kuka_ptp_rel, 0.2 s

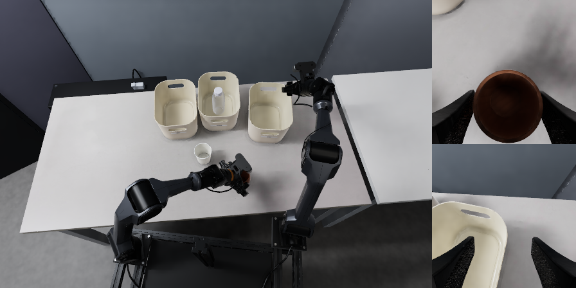R joints -11 116 -100 26 42 -34, 532 -398 214, 68 9 -73, 6 -100 -6, 69. L joints -72 118 -74 1 18 -3, 221 -143 57, 27 -50 -82, -88 -47 0, 75. Camera -144 -29 1062, 46 -2 -89, -9 -100 -2

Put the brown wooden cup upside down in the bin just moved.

R: GRIP(70.3)
L: PTP_REL {A1 0.28, A2 -2.19, A3 -2.83, A4 -0.60, A5 5.57, A6 -1.59}
L: GRIP(59.8)
